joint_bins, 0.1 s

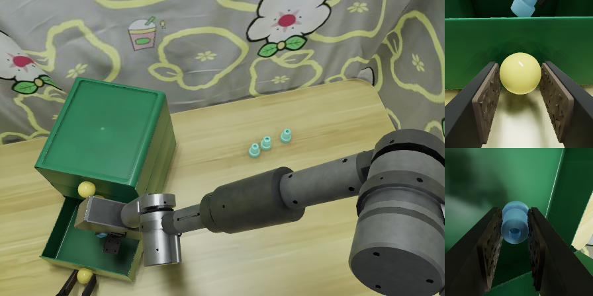R joints 19 129 -45 -44 -43 -14 104, 415 248 80, 22 46 -86, 23 83 51, 18. L joints 123 101 -65 -101 3 -2 -3, 330 311 42, 81 -40 -43, -44 -90 1, 31. Camera 132 64 897, 45 -10 -89, -22 -98 0

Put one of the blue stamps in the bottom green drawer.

121 131 127 136 126 126 126 13 128 128 128 128 128 128 128 65
